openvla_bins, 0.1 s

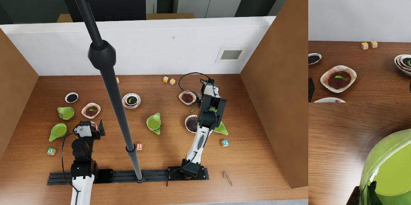R 341 46 1121, 19 51 84, 96 -29 -5, 6. L -334 106 889, -7 -78 62, 100 -6 3, 101. Camera 995, 2 -56 -83

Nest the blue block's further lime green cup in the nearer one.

126 134 113 123 126 129 0 128 128 128 128 128 128 255
